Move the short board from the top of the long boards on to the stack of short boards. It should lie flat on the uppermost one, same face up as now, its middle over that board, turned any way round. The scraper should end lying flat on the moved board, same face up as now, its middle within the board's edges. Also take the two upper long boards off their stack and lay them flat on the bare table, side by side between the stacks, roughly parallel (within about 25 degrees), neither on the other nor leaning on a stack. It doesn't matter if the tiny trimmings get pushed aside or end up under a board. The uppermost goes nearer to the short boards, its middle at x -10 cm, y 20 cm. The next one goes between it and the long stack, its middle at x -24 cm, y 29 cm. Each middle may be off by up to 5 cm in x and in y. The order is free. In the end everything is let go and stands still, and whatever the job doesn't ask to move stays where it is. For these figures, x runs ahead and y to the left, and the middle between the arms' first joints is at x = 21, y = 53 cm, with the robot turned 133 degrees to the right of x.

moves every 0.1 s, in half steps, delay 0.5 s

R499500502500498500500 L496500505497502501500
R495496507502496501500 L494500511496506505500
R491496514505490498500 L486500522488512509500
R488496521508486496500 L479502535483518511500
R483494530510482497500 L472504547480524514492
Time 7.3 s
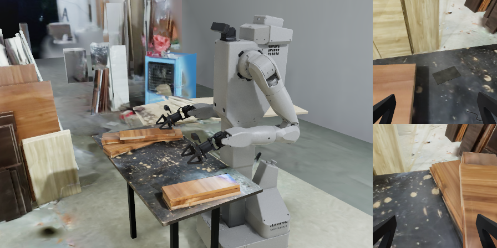C520 R452686753412535469468501595089e604674800 L495688638413539470467501595089e643674696

R481492529510480497500 L472506547477526517492
R481492529511480498500 L472506549477528517490
R480494531512480496500 L469506551477528517495
R481496529510478495500 L468500548476528519493
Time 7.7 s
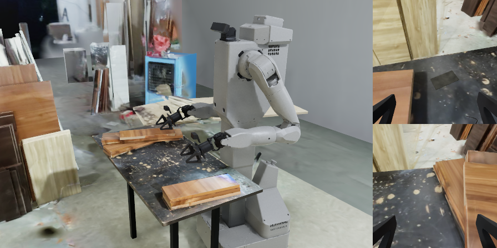C520 R453686753414538465462500593089e603674804 L493687640410533472472504596089e643674693

R478496531511478498500 L468502548476526519500
R478496531511478498500 L468504548475526517493
R481496529512478496500 L467504552477528517495
R480494531512480496500 L467500552476528519492
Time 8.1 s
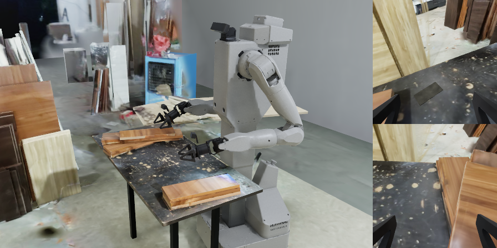C520 R450686758421543456449496586089e595673817 L487689650403519486489516598077e645673686

R478494531512480496500 L466500547476528519495
R481494529510478495500 L467500550476528519493
R478494531510478495500 L465500549476528519500
R478494532511478498500 L465500549476526519493
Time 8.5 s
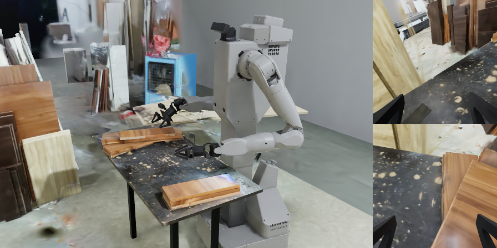C520 R448687763431549447436493576089e586671831 L481689661400506502504532595069e642674677

R478494531511478498500 L465500549476526519495
R479494529511478498500 L465500549476528519493
R478492531511480498500 L465500549476528519495
R477490530510480497500 L465498549476528519493
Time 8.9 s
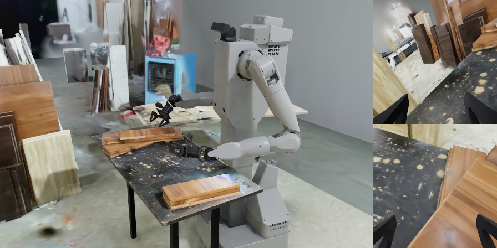C520 R446688768442556441424491565089e576665843 L475690671403495522517548586059e635677669

R479492529510478497500 L465498549478528520500
R477492530511478498500 L465500551476528519495
R477492530511478498500 L464500549476526519500
R480494527510478497500 L465496549478526520500e426498459
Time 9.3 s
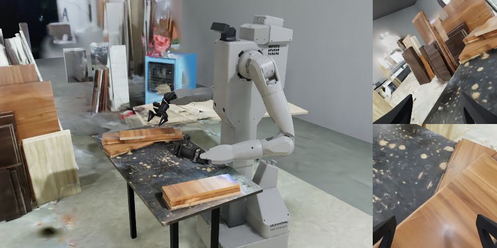C520 R443688774454563437415490551089e566658854 L469690682410488541525563573050e625679663

R480494527510478495500 L465498551478528520500e421494453
R479492529510478495500 L465500549474530520500
R477490528511478498500 L461496539476526521500
R475488529511480500500 L462492546478526520500e412484460
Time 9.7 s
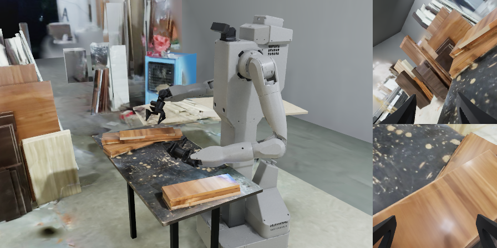C520 R440688780467568435408490537089e556650862 L463691692422486560529578556043e613680658

R478490526510478497500 L465494557480528520500e408478454
R477492528510478497500 L468502561476532521500e402474459
R475490529510480497500 L459500545473530522500e397472467
R473488529509480499500 L454494541473528522500
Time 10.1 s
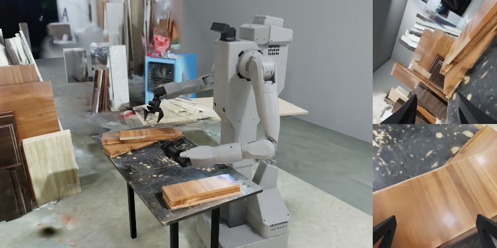C520 R438689785481574436403493521089e546642868 L458693703437489577528589536042e599679651

R473488527511478500500 L457492548473530522500
R473490527511478498500 L460492558478528520500e390456474
R473486527509480499500 L466494564478530520500e387446472
R471486522506484500500 L464500559481526519500e395450486
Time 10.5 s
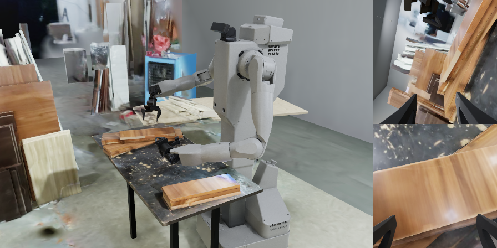C520 R436689790494578438400496505089e537635871 L453694715454493588522596519042e583676645

R478490515504488499500 L459510560479522516500e397454502
R485498505502494501500 L462512571487514512500e414466520
R489500500 L471512581495508507500
R496506499 L482516574
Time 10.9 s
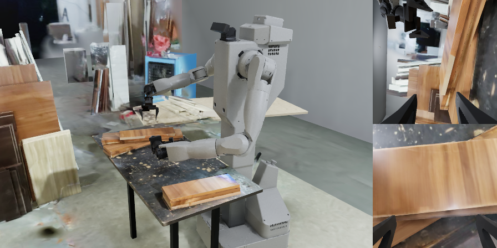C520 R434690796506583444401501489089e528630871 L447694722470503595511599501042e565670641

R499504497 L498520552e467486516
R498502495 L500520542e467480503
R498502495 L491510531
R498504495 L474498518
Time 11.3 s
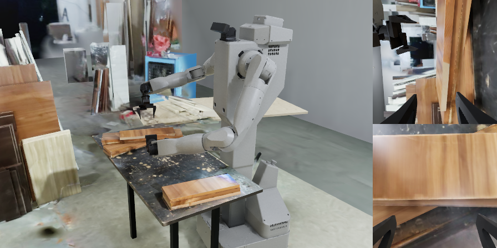C520 R430689799511584447402502483089e523629870 L441697732480511597502599490042e550663641

R497504497 L490502528
R497500497 L499502532e473482503
R496498494 L506506532e472480496
R496498494 L498504518
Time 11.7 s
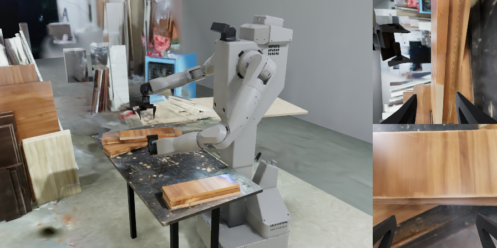C520 R431690800511585448402502482089e523629870 L442703744482511598503599489042e544662646

R496500494 L481490510
R497500497 L490496516
L499500525e479488505
R498500499 L503500522e478484501
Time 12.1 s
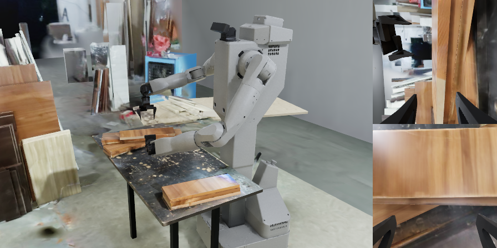C520 R431691800511585448402502482089e524630870 L440705747481510598503599490042e540660647

L501500515
L492488506
L495492507
L501496509
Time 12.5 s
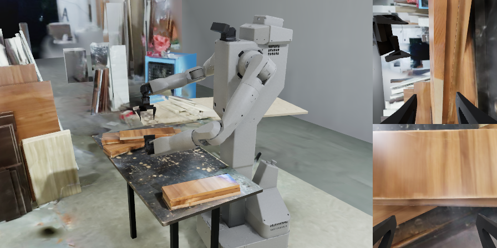C520 R430691799511584448402502482089e524630869 L438705748480510597502599490042e537658648

L501496509
L503496510
L502496507
L502498505
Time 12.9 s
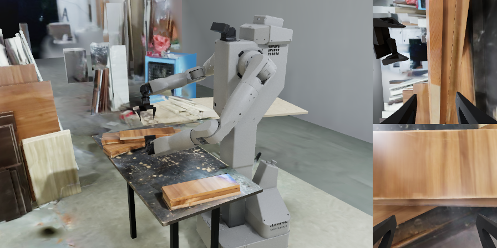C520 R430691799511584448402501482089e524630869 L438706749481511598502599489042e535657647

hold
hold
hold
R500512500 L497500508
R500522500 L496500516
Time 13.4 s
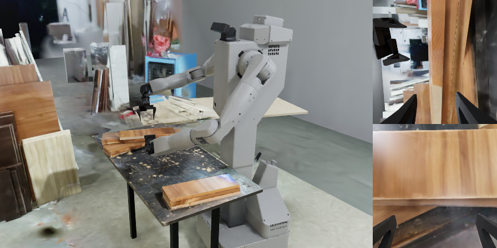C520 R430691799511584447402501482089e524630869 L438706750481511598502599489042e535657648

R499544497 L491498537499502502500
R499560496 L488500551e471488532
R498564493499500502500 L487500555499500504500e468486535
R498558493 L486496550
R500538489 L486494533
R499522485 L491502520
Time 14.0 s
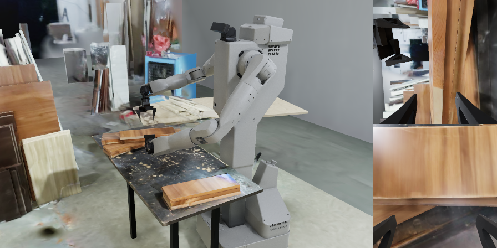C520 R430694800510585448402501482089e524632868 L437706752481511598502599490042e534657650

R502508477 L495506509
R502500471 L497506503
R503498461 L497504501e488488498
R508498454 Le487486495
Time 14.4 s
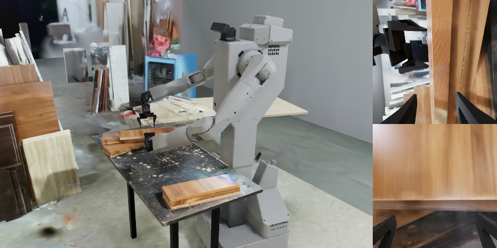C520 R430707799510585448402501482089e524637865 L436706762482511598501599489042e530655656

R508498458
R509500463 L492494497
R507500481 L496498499500500500493
R505500493 L500502500498502499493
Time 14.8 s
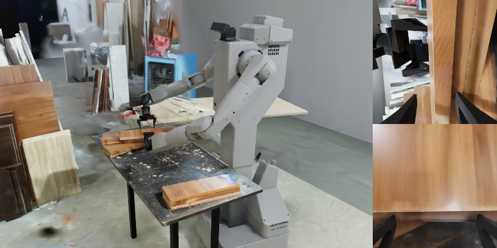C520 R430709795510585448402500482089e524640863 L435706764481510598501599490042e529655658

R503498503 L500500500498500499482
R501496509 L502498501500500500487
R499488521 L502488501502500501481
R497484531 L501478503503502499489
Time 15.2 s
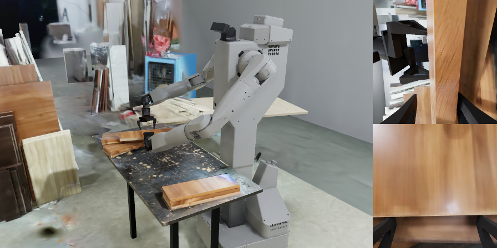C520 R431709790509585449402500482089e523642861 L435706764481511598500599489041e527654658

R490474539 L499470502502502501486
R485468541 L498470499499500502488
R471442539501504498500 L498444499499500502483
R459420538 L493420495502498501483
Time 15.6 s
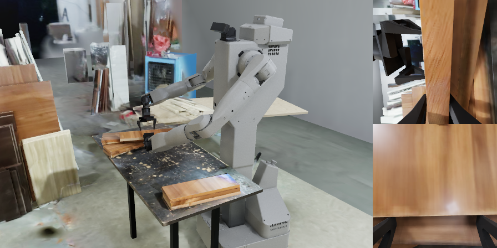C520 R431709789509585448402500482089e523641861 L435708763481513597501599487020e527653657

R457424531502504501500 L487414493506498502483
R458436521501504503500 L482418496511498504490e485474469
R481466510 L487444500508498503490e485476482
R494486506 L494458504506500502490
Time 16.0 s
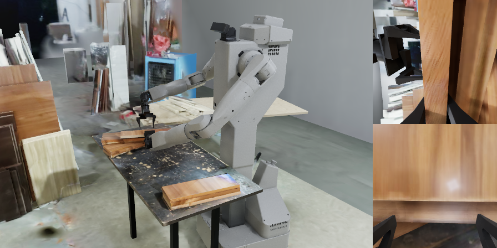C520 R429704795510584447402500482089e523638863 L436704765483514598502599486017e527653655

L492466504508500503490
R504502501 L492472504508500503490
R504500499 L490474503508498503490
L490472503508498501490
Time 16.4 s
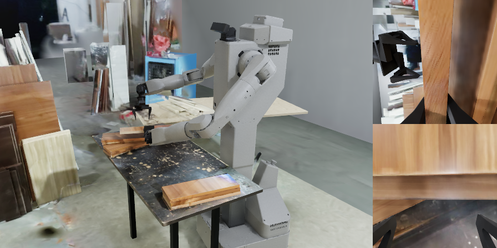C520 R421690801508585448401499484089e519633865 L436696763482515597502599485017e527650649

L492472504508498501490
L492476504506500500490
L495482502
L496492501
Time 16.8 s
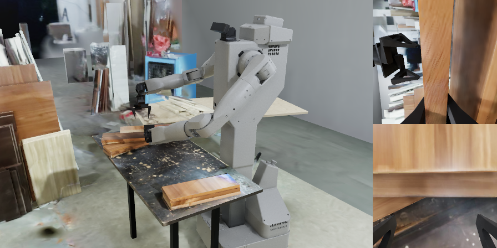C520 R421690801508585448401500484089e518633865 L436695763483515597501599485017e526649648

L499496502
hold
hold
L504500495
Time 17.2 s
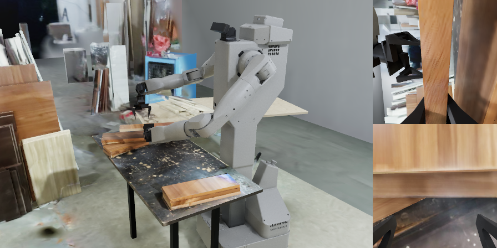C520 R421690801508585448401500485089e518633865 L435692763482513598501599487017e526649648

L508500488500498500490
L517500470498496499490
L524504451496496499490
L529508430494494498490
L530510417494492498490
L532508416494492498490
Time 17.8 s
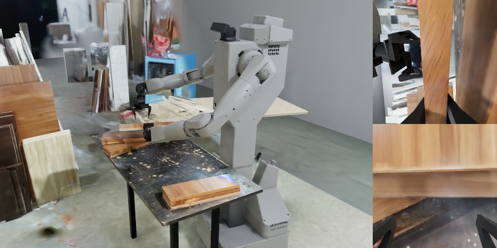C520 R421690801509585448401501485089e518633865 L435691764482512598501599488017e526648647

L535506421494492498490
L534506423494492498490
L537500426497494497490
L536502424496494499490
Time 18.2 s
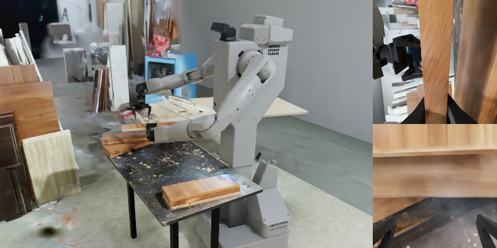C520 R421690801509585448401501485089e518633865 L440690757480514597502599486017e531648639

L535506421494492498490
L535506421494492498490
L538506422494492498490
L538504424496492499490
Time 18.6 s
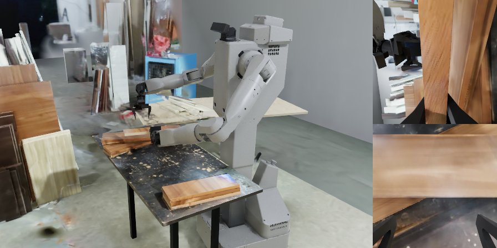C520 R421690801509585448401501485089e518633865 L447691743476517596504599484017e540646625

L538504424494494498490
L538504424494494498490
L536504422494492498490e565486455
L538506424494492498490e568486458
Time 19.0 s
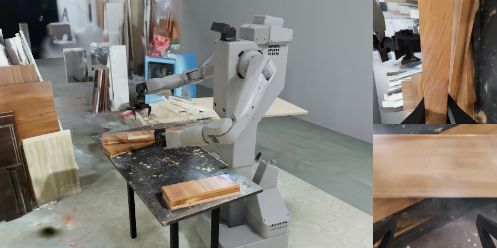C520 R421690801509585448401501485089e518633865 L454690730472519594506598482017e549644614

L542510424494494498490
L546512425492494497490
L541508426494494498490
L540504425494494498490
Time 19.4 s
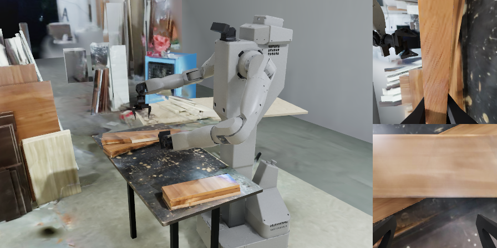C520 R421690801509585448401501485089e518633865 L461690717469522592507598480017e559640605

L540506423494494498490
L541506426494494498490
L542508424495494496490
L544508424495494496490
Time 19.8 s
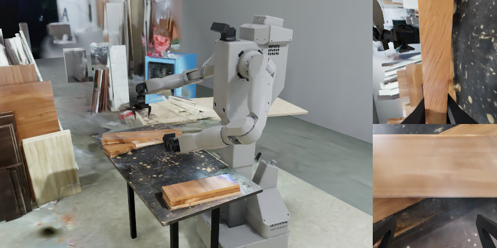C520 R421690801509585448401501485089e518633865 L468690704465524590510597477017e570636598

L544506424494494498490e566472477
L544506424492494497490e567472479
L546508425493494495490
L547510428495494496490
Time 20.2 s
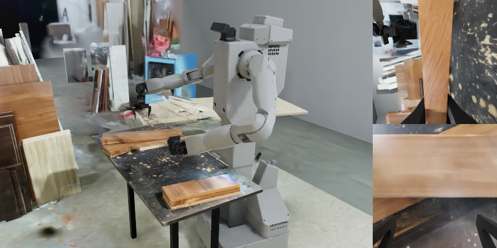C520 R421690801509585448401501485089e518633865 L474690691462527588512596476017e580631592

L544506424494494498490
L542506424494494498490
L544506424492494497490
L544506424492492497490
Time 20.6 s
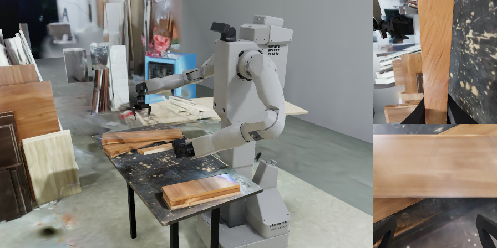C520 R421690801509585448401501485089e518633865 L481689678458530586514596474017e591625588

L546506425492494497490
L546506425495494496490
L547508423493494495490
L547510421493492495490
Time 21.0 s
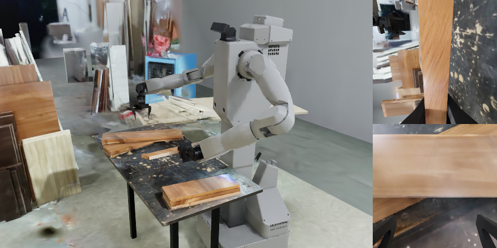C520 R421690801509585448401501485089e518633865 L488689665456532584516595472017e600618584

L545510421493492495490
L547510421493494495490
L547510421493494495490
L547508421493494495490
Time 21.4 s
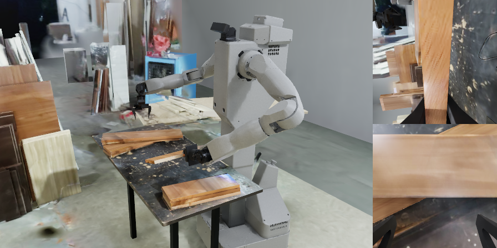C520 R421690801509585448401501485089e518633865 L495689653453534581518594471017e609611582

L546508419493492495490
L548508419493492495490
L547508421493492495490
L549510422493494495490
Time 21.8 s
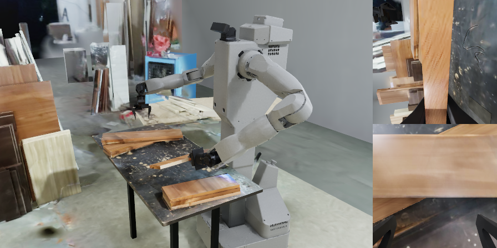C520 R421690801509585448401501485089e518633865 L502689640450537578520593469017e616605581

L548510419493494495490
L547510423493494495490
L541522434493494495490
L537532445495494496490
